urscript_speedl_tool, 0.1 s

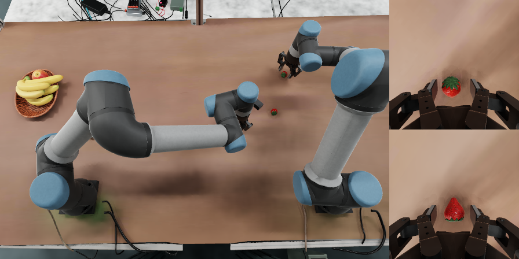R 445 1001 717, 0 100 0, 64 0 -77, 53. L 177 999 429, 0 100 0, 67 -1 -74, 51. Camera 1033, -2 93 37, 100 2 0

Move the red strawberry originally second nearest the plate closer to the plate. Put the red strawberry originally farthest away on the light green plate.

speedl(in_tool([-0.003, 0.001, -0.006, -0.01, -0.01, 0.05]), a=5) # right
rq_move(217) # right
speedl(in_tool([-0.002, 0.003, -0.005, 0.00, 0.00, 0.00]), a=5) # left
rq_move(223) # left
